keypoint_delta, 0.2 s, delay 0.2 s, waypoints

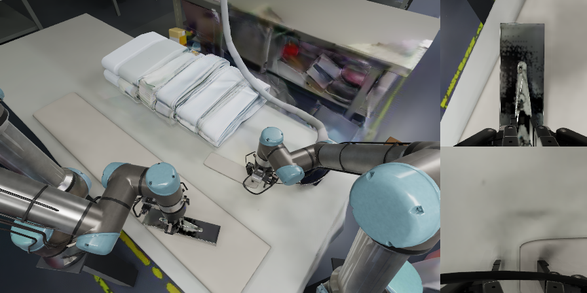R 172 902 499, 0 100 0, -86 0 50, 49. L -139 800 286, 0 100 0, 25 0 97, 17. Camera 918, 0 79 61, 100 0 0

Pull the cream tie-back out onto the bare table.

R501494501502500495496501501 L500500500496500482504500516
